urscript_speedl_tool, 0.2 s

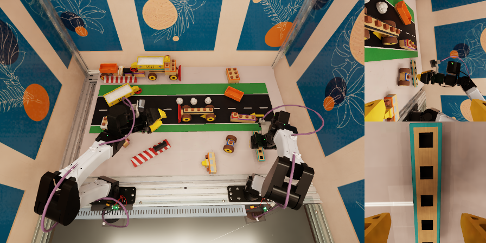R 374 885 384, 0 97 22, 100 0 0, 65. L -91 722 431, 89 20 40, 26 -96 -9, 77. Camera 943, 0 87 50, 100 0 0

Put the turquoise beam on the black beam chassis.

speedl(in_tool([0.002, -0.002, -0.001, 0.02, 0.02, -0.02]), a=5) # right
rq_move(77) # right
speedl(in_tool([0.000, 0.000, 0.000, 0.00, 0.00, 0.00]), a=5) # left
rq_move(41) # left
